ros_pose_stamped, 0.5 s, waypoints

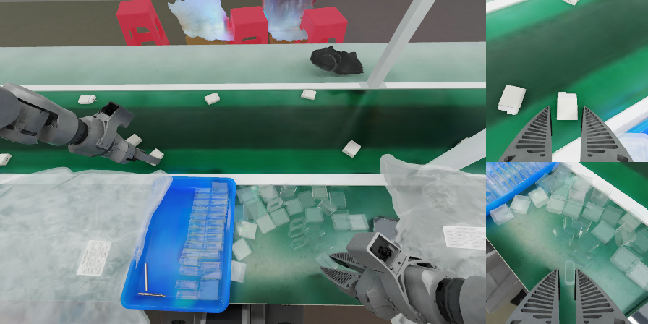R 368 -252 43, 25 27 -93, 71 -70 -1, 28. L 676 263 29, 34 -17 -92, -46 -89 0, 57. Camera 317 -57 585, 52 2 -85, 2 -100 -2
right_pose: {position: {x: 0.3685, y: -0.2520, z: 0.0433}, orientation: {x: -0.907, y: -0.378, z: -0.169, w: 0.078}}
right_gripper: {position: 0.0279}
left_pose: {position: {x: 0.6763, y: 0.2628, z: 0.0287}, orientation: {x: 0.953, y: -0.231, z: 0.188, w: 0.045}}
left_gripper: {position: 0.0572}

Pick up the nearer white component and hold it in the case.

right_pose: {position: {x: 0.3754, y: -0.2514, z: 0.0403}, orientation: {x: -0.905, y: -0.380, z: -0.175, w: 0.075}}
right_gripper: {position: 0.0277}
left_pose: {position: {x: 0.6756, y: 0.2621, z: 0.0216}, orientation: {x: 0.953, y: -0.233, z: 0.187, w: 0.045}}
left_gripper: {position: 0.0573}
